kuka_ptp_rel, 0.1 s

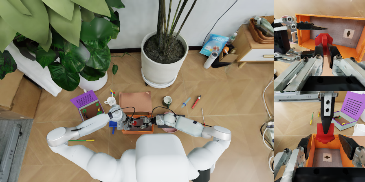R joints -26 46 -50 94 34 10 -29, 323 86 253, 2 93 -36, 100 -2 1, 57. L joints -3 -30 63 -116 33 -29 50, 323 96 267, -2 -38 -92, 3 92 -38, 8. Camera 44 59 1506, 41 0 -91, -5 -100 -2

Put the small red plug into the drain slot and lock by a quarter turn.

R: PTP_REL {A1 0.11, A2 -1.91, A3 0.24, A4 1.00, A5 0.60, A6 0.59, A7 -0.82}
R: GRIP(56.5)
L: GRIP(0.0)
